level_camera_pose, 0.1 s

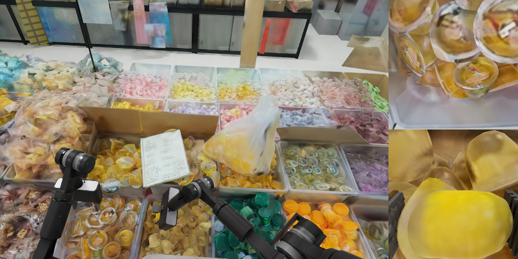R -116 1002 546, -43 89 18, 5 -18 98, 53. L -382 893 522, -1 100 0, 100 1 -7, 80. Camera 1006, 2 68 73, 100 -3 0
R471750387457589518505482598053 L404723380499600500600501493080

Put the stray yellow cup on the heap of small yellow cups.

R471750386458589518505483598049
